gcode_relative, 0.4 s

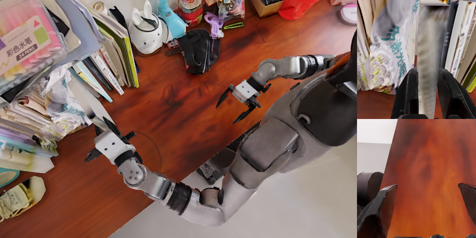R 131 60 62, -8 80 -60, 100 10 -1, 67. L 284 381 172, 100 1 -9, 1 -100 2, 18. Camera 34 315 701, 25 -18 -95, -59 -81 0

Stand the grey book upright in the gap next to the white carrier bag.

T1 G91 G1 X0.0 Y0.0 Z0.0 A0.0 B0.0 C0.0 S66.2
T2 G91 G1 X37.5 Y0.5 Z-0.5 A0.0 B0.0 C0.0 S0.0
